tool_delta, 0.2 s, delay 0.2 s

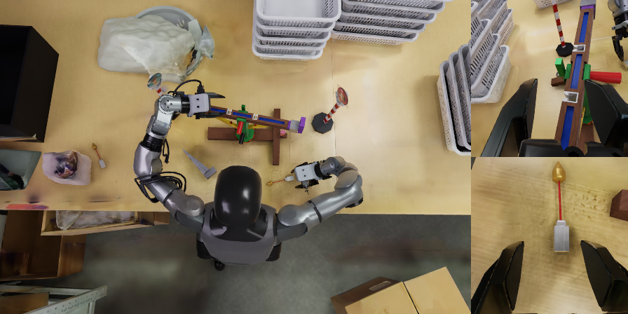R 216 1305 207, -63 77 -15, -21 1 98, 49. L -41 1043 388, 91 39 13, 2 27 -96, 41. Camera 1340, 0 98 22, 100 0 0

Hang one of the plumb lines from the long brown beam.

R498506493497510499501 L500500500500500500501
